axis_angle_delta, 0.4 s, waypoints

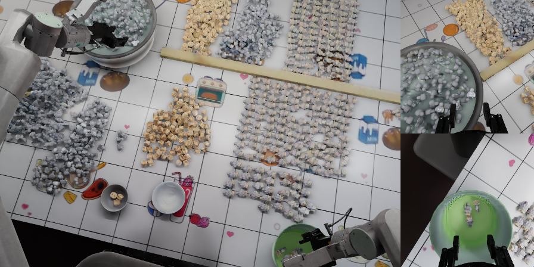R 199 -310 143, -15 22 -96, 83 56 0, 45. L 664 304 186, 57 -34 -74, -51 -86 0, 45. Camera 137 -48 1104, 30 6 -95, 21 -98 0

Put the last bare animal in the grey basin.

done
